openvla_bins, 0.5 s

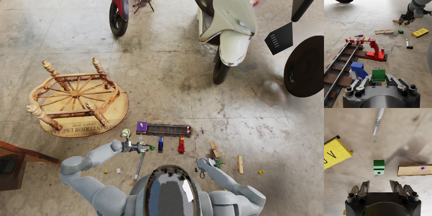R 481 468 1405, 61 22 76, -26 -85 46, 47. L -95 324 1358, 81 15 57, 17 87 -47, 30. Camera 1541, -1 -47 -88

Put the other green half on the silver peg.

137 137 149 128 128 127 122 128 128 128 128 128 128 0
